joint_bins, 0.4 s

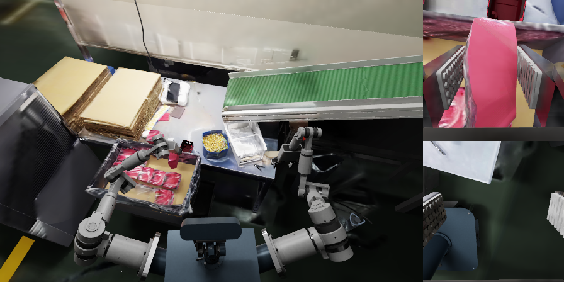R joints -60 81 120 -106 20 140 -3, 455 -403 130, 0 3 -100, 1 -100 -3, 81. L joints 22 84 -54 -93 -44 110 -61, 534 197 191, 36 -5 -93, -16 -99 -1, 41. Camera -156 -6 1311, 56 -1 -83, -3 -100 -1

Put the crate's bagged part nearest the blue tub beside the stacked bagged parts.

128 128 128 128 128 128 128 255 110 122 129 199 120 88 184 111
